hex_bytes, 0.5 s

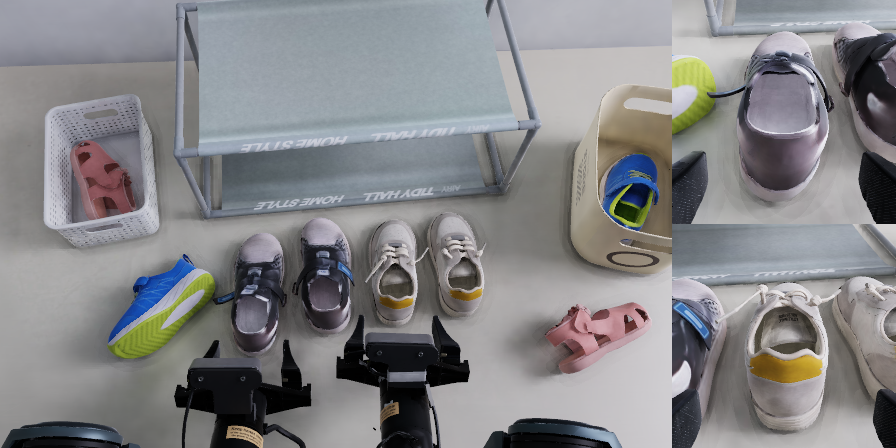R 82 787 218, 3 46 89, 100 -1 -3, 92. L -114 786 185, -1 50 86, 100 0 1, 87. Camera 855, 0 90 43, 100 0 0

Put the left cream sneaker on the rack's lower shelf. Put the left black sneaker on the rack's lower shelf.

78A8079A47D680C7FC3B978A81597E7F480A8181D6
